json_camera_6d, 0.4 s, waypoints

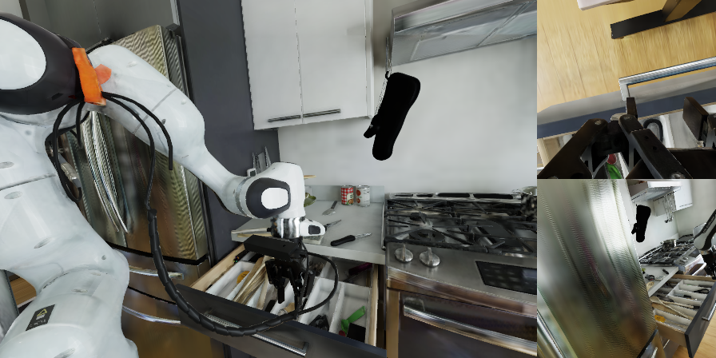R 52 308 547, 3 100 -1, -75 3 66, 44. Camera 431, -9 -98 -17
{"arm": {"position": [0.052, 0.308, 0.547], "rotation": [-0.660, 0.009, -0.751, -0.751, 0.026, 0.660], "gripper": 0.044}}

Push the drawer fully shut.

{"arm": {"position": [0.017, 0.348, 0.512], "rotation": [-0.569, 0.029, -0.822, -0.822, 0.010, 0.570], "gripper": 0.043}}
